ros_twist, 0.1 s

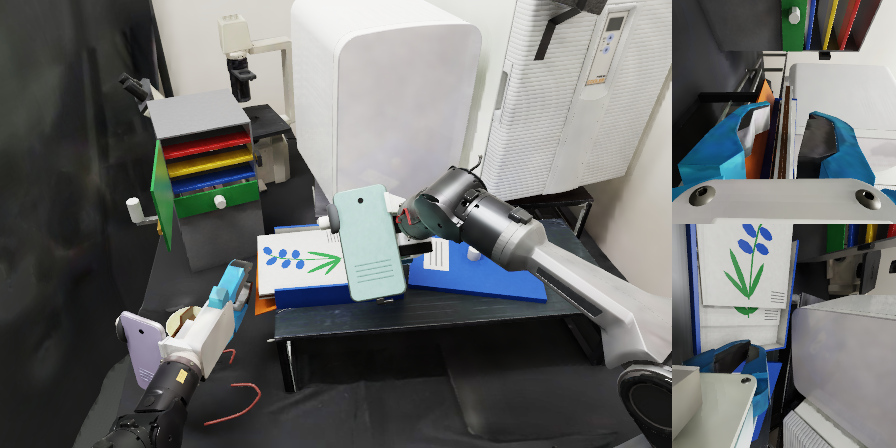R 393 -126 223, 70 11 -71, 70 11 71, 0. L 389 121 174, 96 -27 -5, 5 0 100, 36. Camera -219 32 744, 79 -9 -61, -12 -99 -1

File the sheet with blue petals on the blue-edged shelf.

right_twist: {linear: {x: 0.000, y: 0.000, z: 0.000}, angular: {x: 0.00, y: 0.00, z: 0.00}}
right_gripper: {position: 0.000}
left_twist: {linear: {x: -0.028, y: 0.004, z: 0.006}, angular: {x: -0.04, y: -0.05, z: 0.36}}
left_gripper: {position: 0.036}
